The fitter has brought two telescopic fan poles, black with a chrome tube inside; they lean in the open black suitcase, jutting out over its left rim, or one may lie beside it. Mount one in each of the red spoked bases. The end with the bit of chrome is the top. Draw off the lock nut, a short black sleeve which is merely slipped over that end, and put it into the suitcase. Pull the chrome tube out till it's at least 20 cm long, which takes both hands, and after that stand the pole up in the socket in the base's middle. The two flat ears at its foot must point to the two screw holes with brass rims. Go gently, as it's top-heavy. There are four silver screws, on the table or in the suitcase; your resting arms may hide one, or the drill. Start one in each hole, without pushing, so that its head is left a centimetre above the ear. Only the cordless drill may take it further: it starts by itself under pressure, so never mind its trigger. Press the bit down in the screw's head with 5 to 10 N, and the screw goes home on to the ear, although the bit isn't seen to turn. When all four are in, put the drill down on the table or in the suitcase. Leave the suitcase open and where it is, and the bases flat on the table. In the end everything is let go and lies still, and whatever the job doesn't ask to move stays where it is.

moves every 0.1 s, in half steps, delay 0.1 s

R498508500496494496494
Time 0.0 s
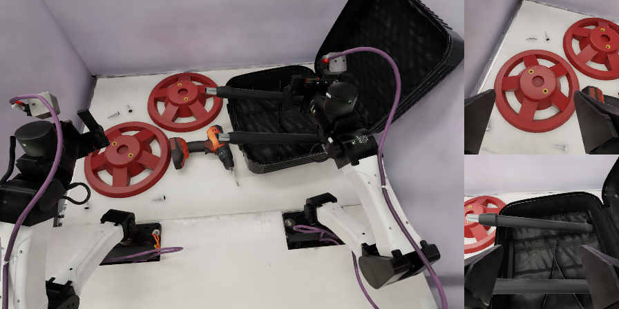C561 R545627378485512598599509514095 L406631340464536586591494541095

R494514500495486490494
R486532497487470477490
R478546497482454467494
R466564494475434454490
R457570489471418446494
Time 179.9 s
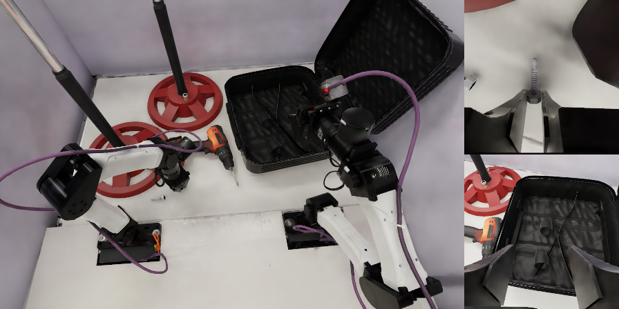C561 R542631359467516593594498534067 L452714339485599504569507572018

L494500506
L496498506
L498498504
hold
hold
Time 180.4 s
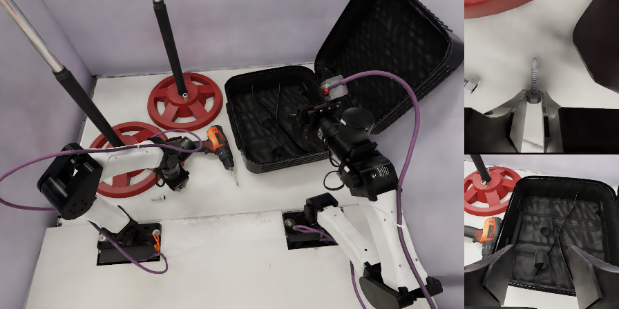C561 R542631359467516593594498534067 L451714340483598506568508573018

hold
L502498500500500500517
L502498500500500500517
L502498500500500500516
hold
hold
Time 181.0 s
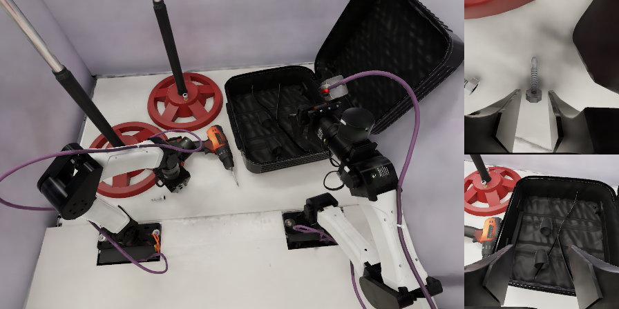C561 R542631359467516593594498534067 L451714340483598506568508573033

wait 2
L502490500
L502482498
L506464496500502500500
L510448495500506500500
L510438493500520500500
L509436488498534500500
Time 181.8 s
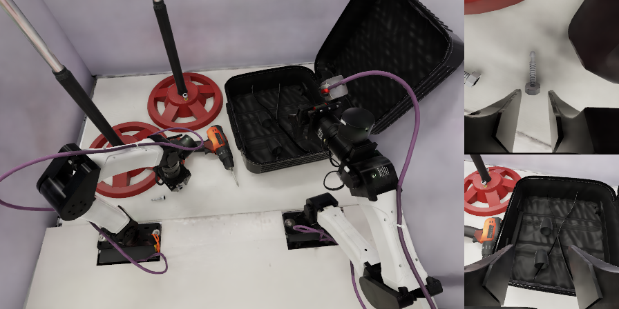C561 R542631359467516593594498534067 L452710340483598506569508572033

L501452488494560504500
L497466486492582506500
L497480488490600507500
L499486490490612505500
L504486494488618503500
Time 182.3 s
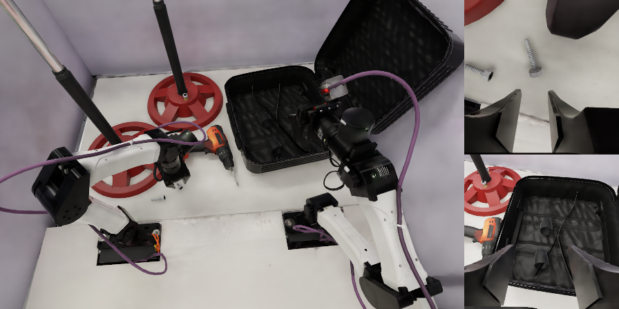C561 R542631359467516593594498534067 L453704339482598509588512545033

L508488498488622501500
L512490501490624501500
L514494503490626499500
L516496505490626499500
L516498507490626499500
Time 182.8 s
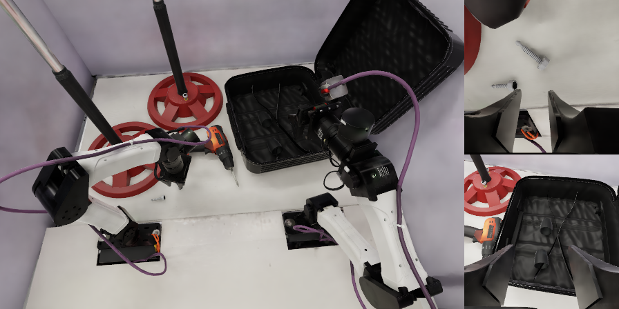C561 R542631359467516593594498534067 L452703335485598511597517481033

L518498509490626497500
L520498509490626497500
L520498509490626495500
L522500509492626496500
L520500507492626496500
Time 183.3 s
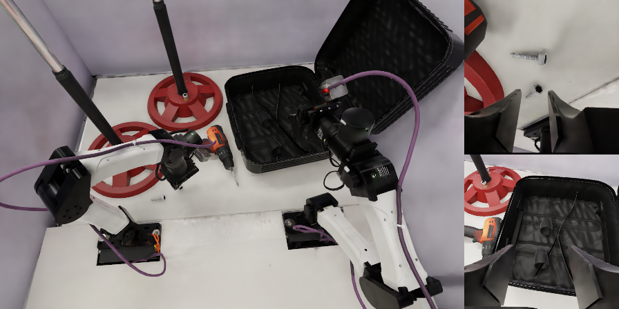C561 R542631359467516593594498534067 L451702333490599513562516423033

L520502505492626496500
L518504503490626495500
L516504499488626495500
L512506495488626495500
L509508490486626495500
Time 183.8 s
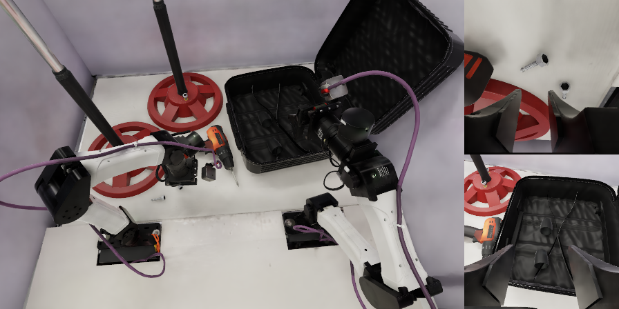C561 R542631359467516593594498534067 L450702334497599513499513401033

L507508486486618497500
L507506484486608497500
L507506484488586495500
L505506482488568495500
L505506480488546493500
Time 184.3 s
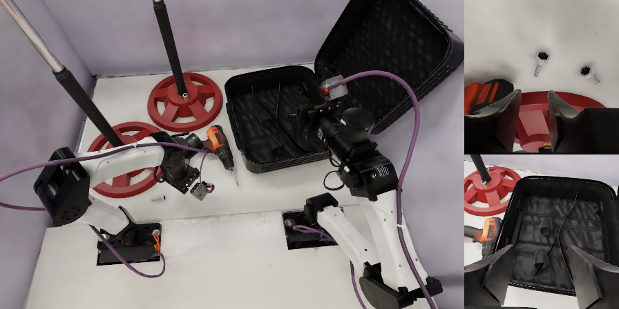C561 R542631359467516593594498534067 L448703336502600509444508418033

L505504482490530493500
L503506480490518493500
L503506480490512493500
L503506478490508493500
L503504478490508493500
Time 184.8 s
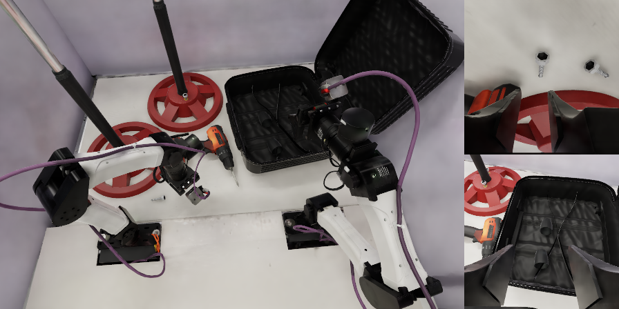C561 R542631359467516593594498534067 L448703336503600507433507426033

L501504482492506496500
L501502488494504498500
L500502494
hold
hold
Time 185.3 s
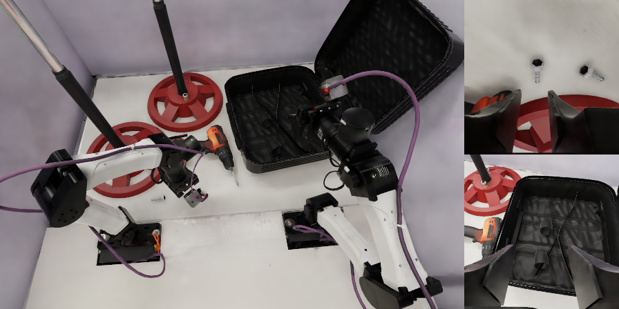C561 R542631359466516593594498534067 L448703334506600503431506428033

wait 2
L500506500
L500510500
L500522500500502500500
L502530500
L504538502502504500500
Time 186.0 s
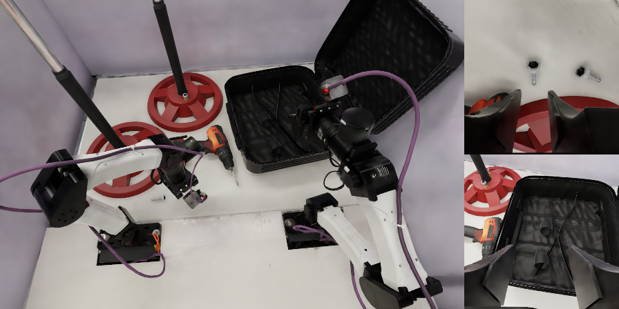C561 R542631359466516593594498534067 L447704333505600502430505428033

L510540505
L514538509504504498500
L513526511504504496500
L515522513506504496500
L515520511504504496500
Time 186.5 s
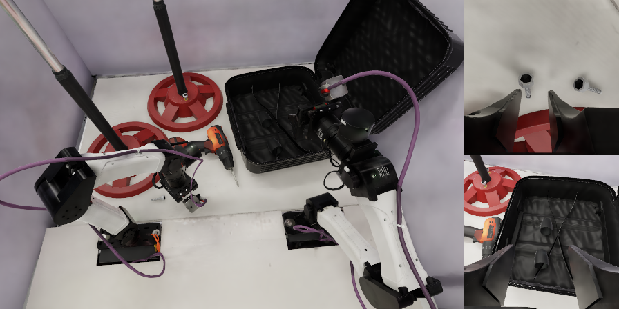C561 R542631359466516593594498534067 L446710332504600501430503429033

L514524509
L512522507
L512522507
L512520507
L512516507
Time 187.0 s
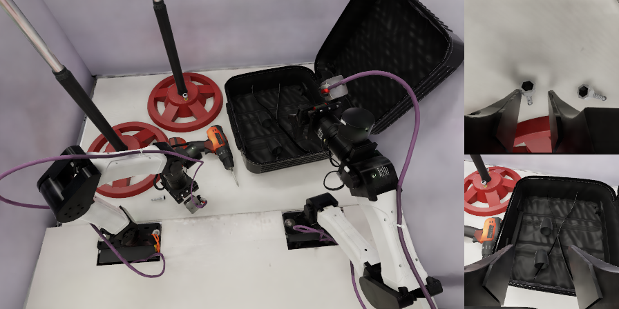C561 R542631359466516593594498534067 L446713332505600501429504429033

L512512507
L512508505
L512506505
L510506505
L510506505
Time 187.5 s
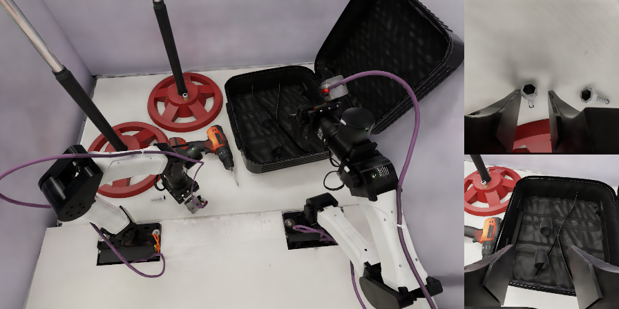C561 R542631359466516593594498534067 L447714332505600502429505429033

L508506504
L506504502
L504500502
L504500502
L504500502502500500467
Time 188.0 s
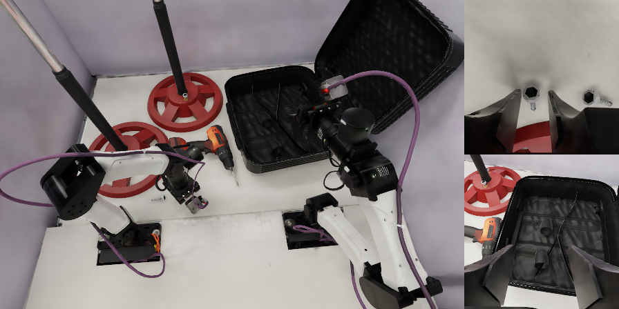C561 R542631359466516593594498534067 L448715333505600502429505430033

L502500502502500500467
L500500502502498500477
L496500500500498502484
L496500500500498502484
L496500500500498502484
L496488500
L496478500
L492454500502496498490
L488428503504492494490
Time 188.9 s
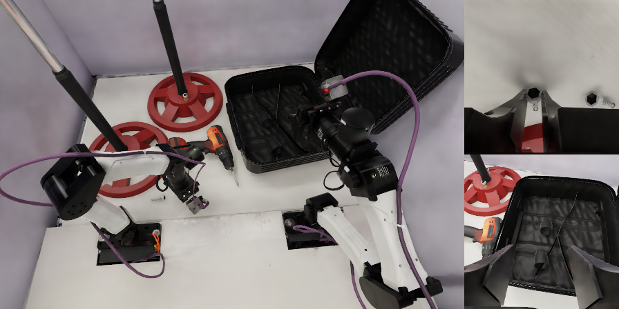C561 R542631359466516593594498534067 L448715333506600502428505430017

L473404508511478481490
L459392512516466469490
L431406510522448457490
L414424503523438449490
L402452498523430445490
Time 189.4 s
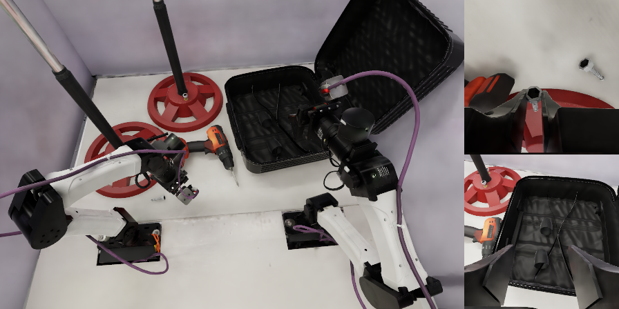C561 R542631359466516593594498534067 L441700335520597516444525421017

L404464502525428443490
L411470509530428440490
L417470515532430438490
L425464522536436436490
L432458528542442434490
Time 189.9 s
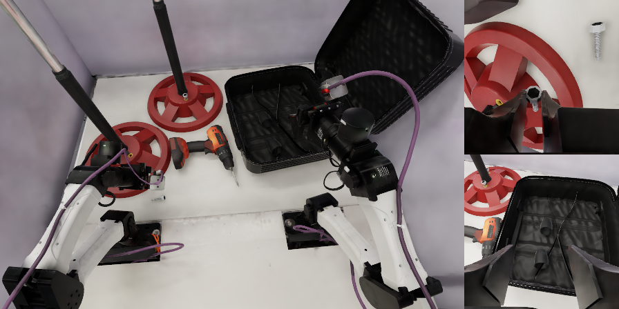C561 R542631359466516593594498534067 L419695335530581550507551414017

L434454532548448435490
L432448538556450435490
L419442553560452437490
L406444565558452439490
L395450586552458437490
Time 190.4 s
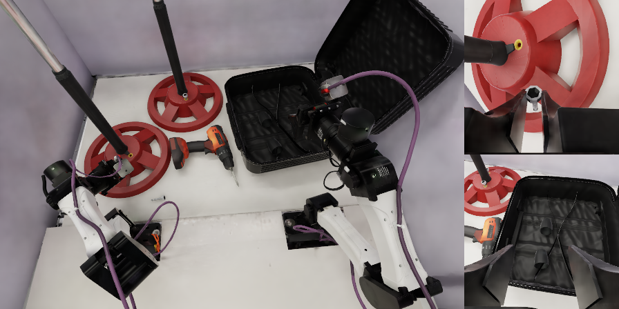C561 R542631359466516593594498534067 L402692338522556580565552445017

L386450602548460437490
L400448629542474430490
L411446647538484428490
L445442653536500430490
L471436659536512432490
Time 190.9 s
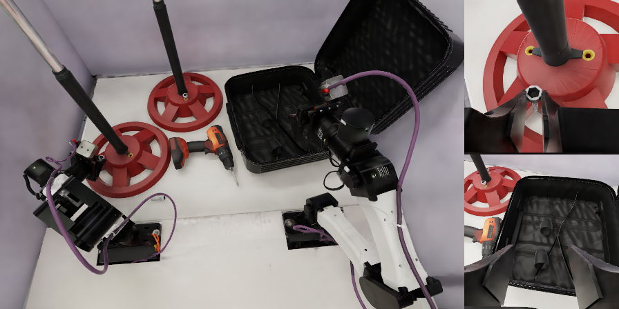C561 R542631359466516593594498534067 L385694355520536591593521471017

L484430637533516444490
L503428614533520454490
L516432575528520470490
L520434537523518485490
L515440515516516495490
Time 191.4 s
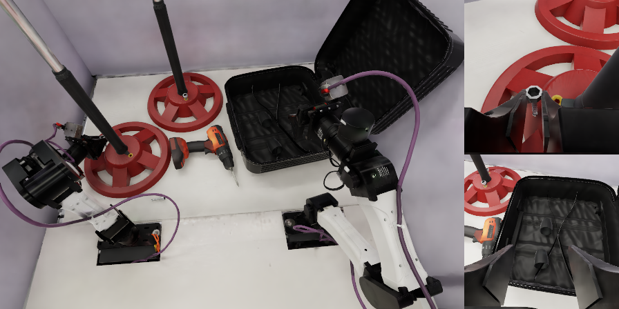C561 R542631359466516593594498534067 L381693374530518594596495471018

L510452509514512501490
L502462508512508505490
L497464510512506507490
L495470510510504509490
L496478508508502506490
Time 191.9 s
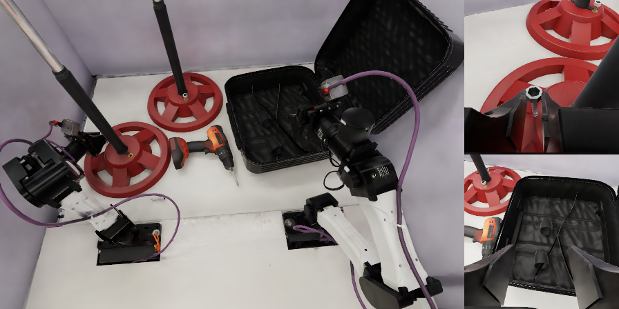C561 R542631359466516593594498534067 L383688375535513593594493466018

L498488502504500504490
L500494500
hold
hold
hold
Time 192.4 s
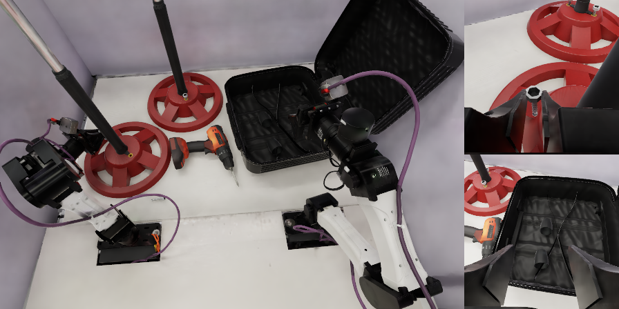C561 R542631359466516593594498534067 L383686376536512593593496465018

hold
L498504500
L498504500
L498504500
L498504500
L498504500
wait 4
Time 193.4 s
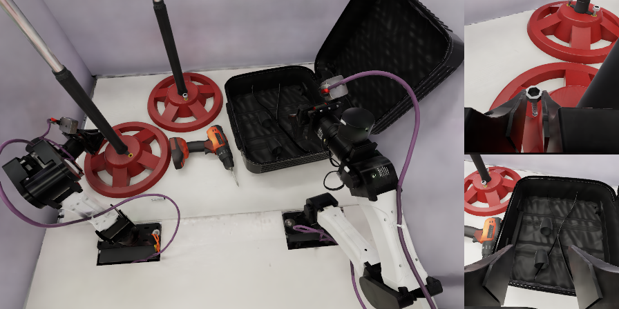C561 R542631359466516593594498534067 L383686376536512593593495465018

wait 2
L504502498
L508502496
L518506493
L527508490502500500490
L527510490
L523508491
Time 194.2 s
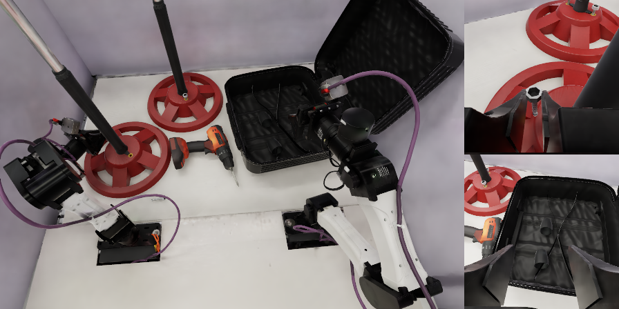C561 R542631359466516593594498534067 L385687375535512593594495465018

L518504493
L520506493504500500490
L521506491
L516506493
L514508495
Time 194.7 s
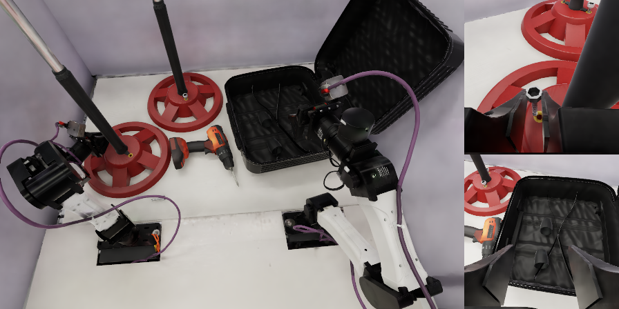C561 R542631359466516593594498534067 L388688374535511593594496465018

L510508495
L508510494
L506510496
L506512496
L506512494
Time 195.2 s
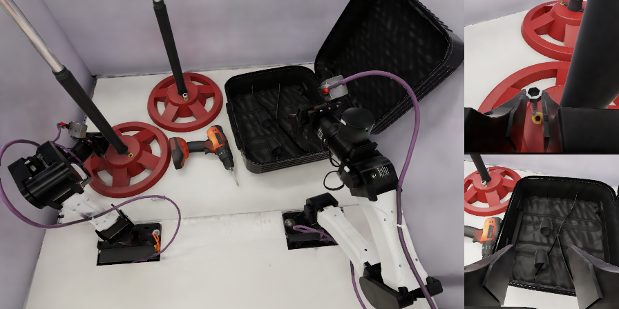C561 R542631359466516593594498534067 L388688374535510593594499465018

L506514494498498494490
L506514494498498494490
L504510498
hold
L500496502
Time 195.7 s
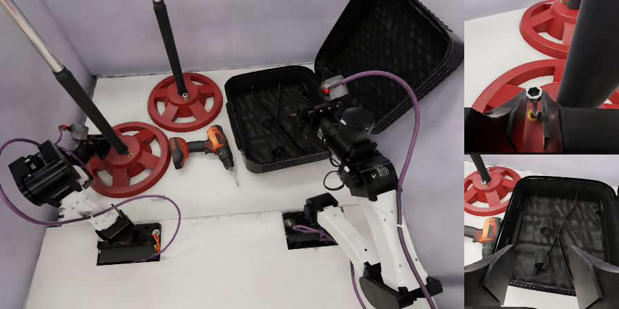C561 R542631359466516593594498534067 L389690373535510593594496466018

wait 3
L500502500
L500504500
L498508500
L498510500
L498514498
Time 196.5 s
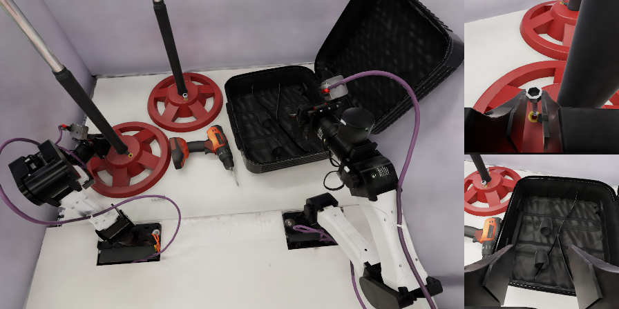C561 R542631359466516593594498534067 L389690374534510593594496466017

L498514498
L498514498
L498512498
L496508494
L496508492
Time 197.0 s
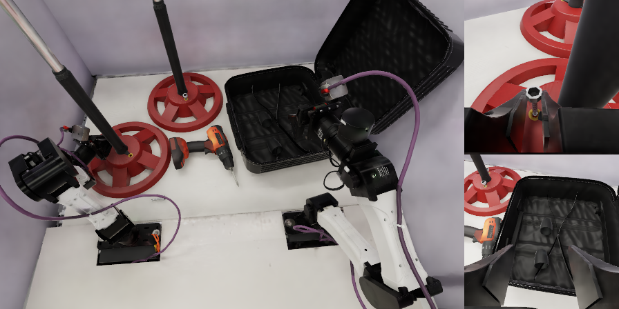C561 R542631359466516593594498534067 L389692374534509593594497466017

L497508488
L497510486
L497512486
L499512488
L499516488
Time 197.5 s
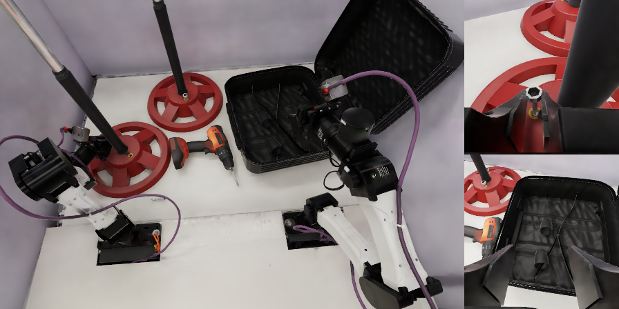C561 R542631359466516593594498534067 L389692373534509594594497466017

L497520488
L497522488
L497522488
L497518488
L497516488
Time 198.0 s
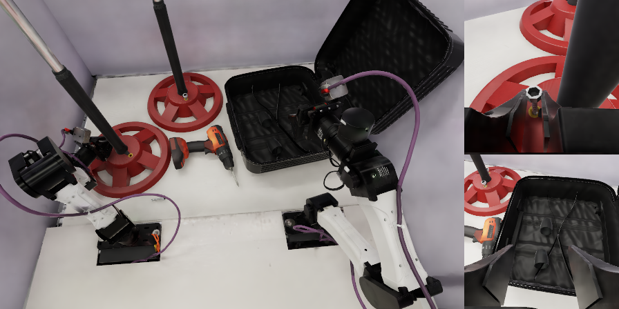C561 R542631359466516593594498534067 L389694373535509593594498465018

L497514488
L497514488
L497512488496500496490
L497512488496500496490
L497512490494500496490
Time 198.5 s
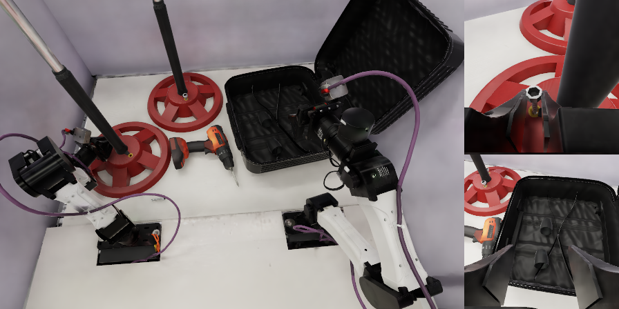C561 R542631359466516593594498534067 L389694373535508593594499465018

L499512490494500496490
L498512492494500496490
L498512494494500496490
L498512494494500496490
L500510494494498496490
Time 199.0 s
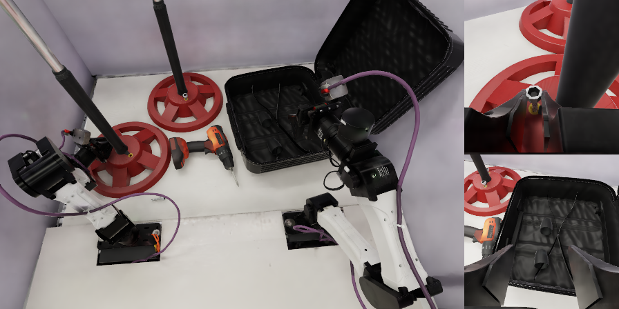C561 R542631359466516593594498534067 L389694373536508593593499464018

L500510496494500496490
L500510496494498496490
L500508496496500496490
L502506498
L504504500
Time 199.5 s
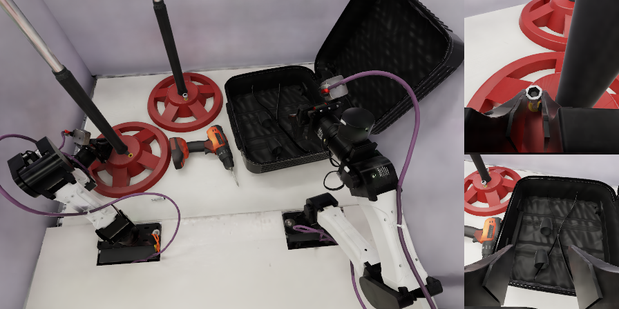C561 R542631359466516593594498534067 L388695372535509593593498465018

L504502500
L506502502
L506502502
L508502504
L508502502
L506502502
L508502502
L508502504
L506502502
L504502502
L504500502
L504500502
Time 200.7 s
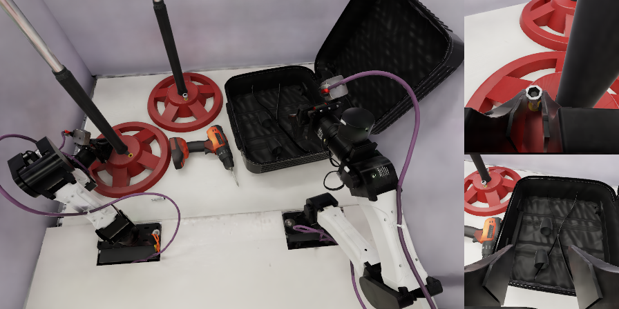C561 R542631359466516593594498534067 L388695372535510593594497465018

L504500502
hold
L504498500
L504496500
L504496500
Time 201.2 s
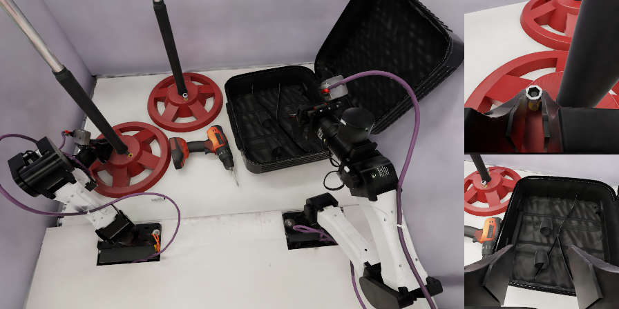C561 R542631359466516593594498534067 L388696372534510593594496466018

L504496500
L504496500
L504496500
L504496500
L502496500
L502496500
L502496500
L502496500
L502496500
L502496500
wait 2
L502496500500502500514
L502498500500502500508
L502498500500502500507
L492498504
L492498504
L492498504
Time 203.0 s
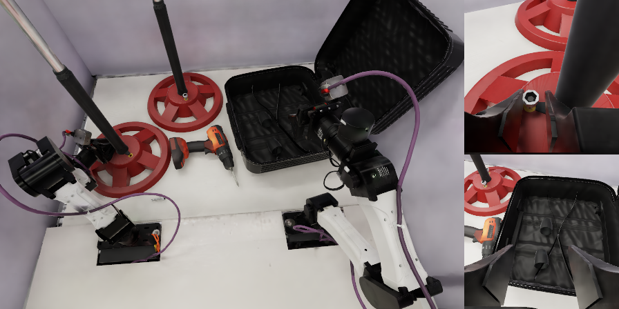C561 R542631359466516593594498534067 L390696372537510592593495464026

L490494503
L486488505502496504500
L480474507500496506500
L471460510502496508500
L456448497499490520504
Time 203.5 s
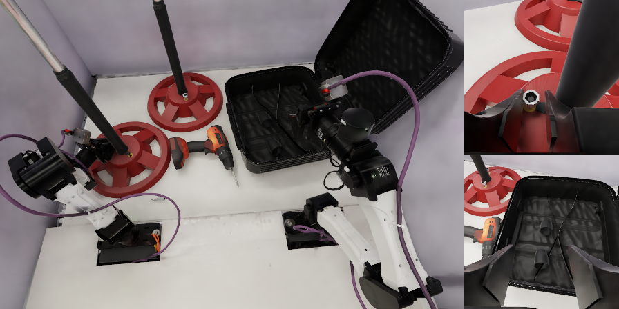C561 R542631359466516593594498534067 L389694372537511592593493464026

L445450483494484528500
L451478441482480541505
L459504408471478552500
L497542376454486561500
L528570353440496569500
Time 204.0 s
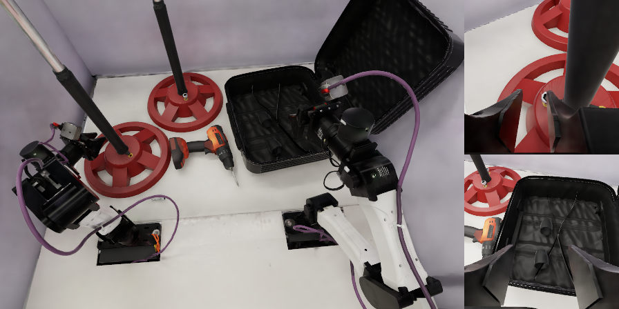C561 R542631359466516593594498534067 L384682367529518594594513469030

L569582348428514576500
L601582344417532583500
L629580351409546587505
L646578362401558584506
L636578372401554580505
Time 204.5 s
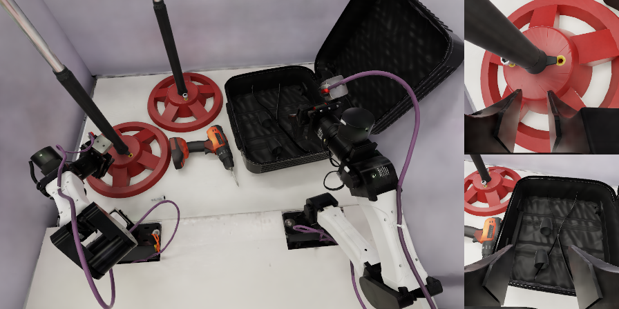C561 R542631359466516593594498534067 L400688348525554580578538450033

L603574382403542581500
L576570396411528585500
L561558413423520590500
L543550440439510587500
L536542462455506580500
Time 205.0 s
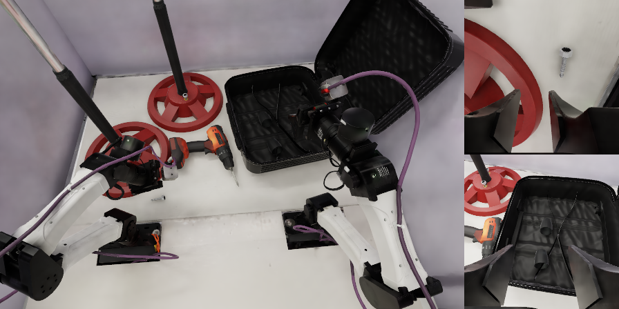C561 R542631359466516593594498534067 L431699327518595524522520405036

L521528485474498561500
L516516497488498541500
L504504506499496526500
L495498512503496516500
L489496511505496512500
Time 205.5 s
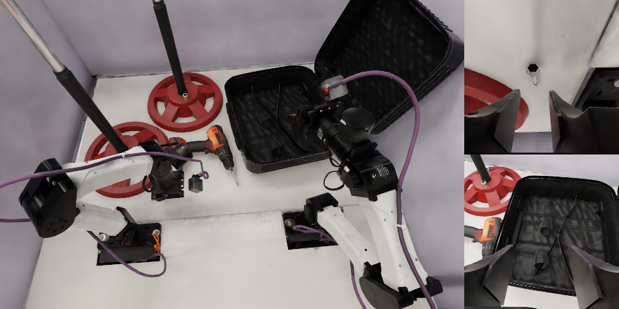C561 R542631359466516593594498534067 L439705323490599503513504401036

L487494513505496510500
L487494513505498510500
L487494513505500510500
L489496513506500508500
L492498508504500506500
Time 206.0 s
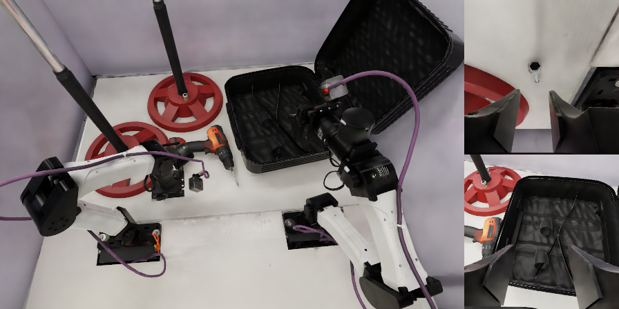C561 R542631359466516593594498534067 L438704323488599504514506401036

L494500504
hold
hold
hold
hold
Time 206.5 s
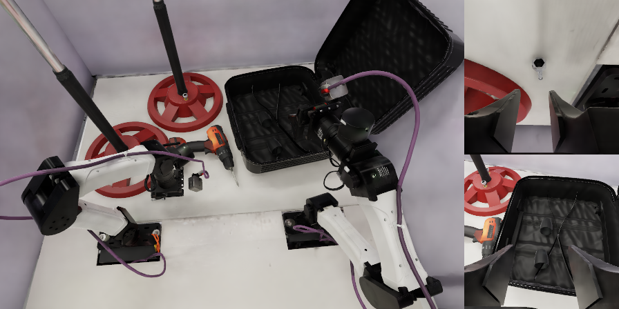C561 R542631359466516593594498534067 L437704324485599506513508401036

L502504500
L502508498
L504520496498498498500
L506528496498496498500
L504538494
L502544492
L501544490496496498500
L502534492
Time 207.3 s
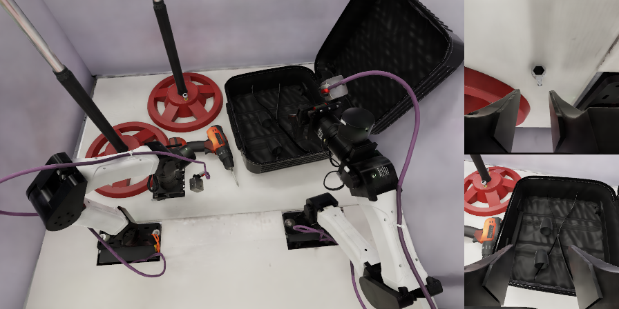C561 R542631359466516593594498534067 L437708324483598505515507401036

L504530494
L502530492
L501532490
L499530488
L501528490
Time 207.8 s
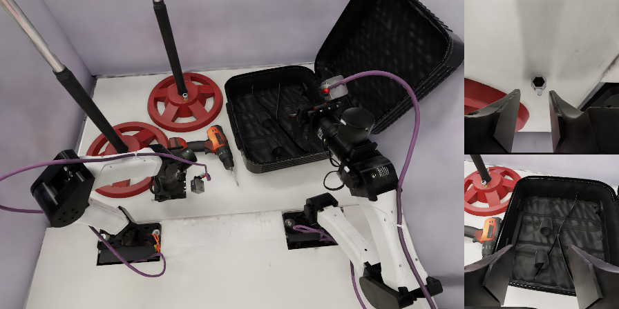C561 R542631359466516593594498534067 L438712324483598505516507402036

L501526490
L501522490
L499518490
L499514490
L499514488
